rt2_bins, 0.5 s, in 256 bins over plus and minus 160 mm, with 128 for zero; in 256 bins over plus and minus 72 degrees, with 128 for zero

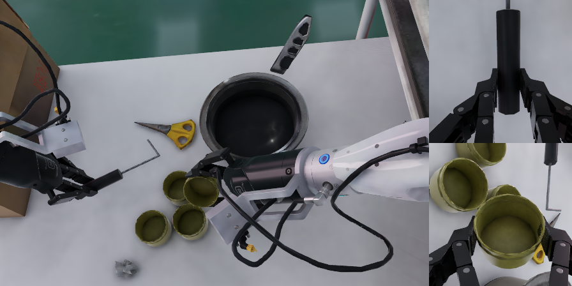R 366 136 91, 14 76 -64, 58 46 67, 61. L 375 369 60, 11 -24 -96, -88 -47 1, 22. Camera 149 -2 701, 44 17 -88, 8 -99 -15

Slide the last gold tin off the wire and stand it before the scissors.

0 112 66 125 105 178 91 126 129 126 101 128 128 130 226
